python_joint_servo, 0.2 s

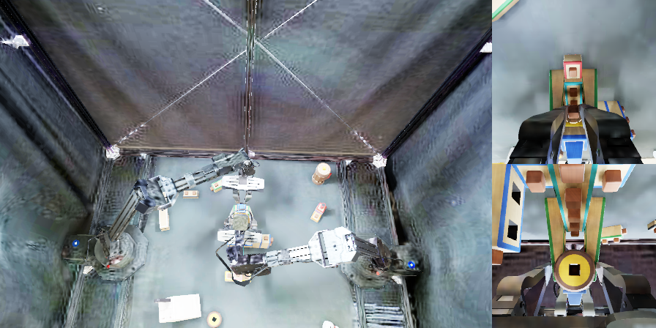R joints 8 35 -9 -60 85 118, 114 13 116, 88 -3 -48, 4 100 0, 60. L joints 30 37 -32 -17 94 -59, 177 12 120, -33 1 -94, -4 -100 1, 11. Camera -220 6 1246, 44 0 -90, 3 -100 2
right.servo_j([0.131, 0.606, -0.165, -1.052, 1.492, 2.059])
right.gripper.move(0.060)
left.servo_j([0.523, 0.643, -0.556, -0.304, 1.643, -1.034])
left.gripper.move(0.011)

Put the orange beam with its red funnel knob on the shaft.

right.servo_j([0.173, 0.596, -0.195, -1.036, 1.543, 2.044])
right.gripper.move(0.061)
left.servo_j([0.530, 0.641, -0.554, -0.304, 1.642, -1.035])
left.gripper.move(0.000)
